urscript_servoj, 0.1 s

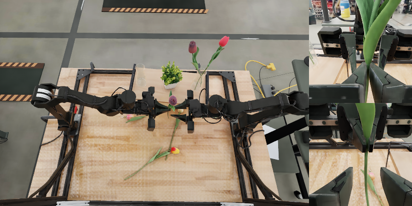R joints 0 66 31 24 2 0, 11 -76 231, 5 98 -19, 100 -5 2, 31. L joints 1 95 57 29 0 1, 12 -48 257, 2 -99 -15, -100 -2 -1, 3. Camera -310 14 1014, 42 -1 -91, 1 -100 1
servoj([0.0041, 1.1544, 0.5362, 0.4169, 0.0299, -0.0086]) # right
rq_move(158) # right
servoj([0.0185, 1.6570, 0.9896, 0.4997, 0.0009, 0.0094]) # left
rq_move(245) # left

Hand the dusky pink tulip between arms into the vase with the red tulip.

servoj([0.0004, 1.2844, 0.6021, 0.4804, 0.0259, -0.0036]) # right
rq_move(178) # right
rq_move(255) # left
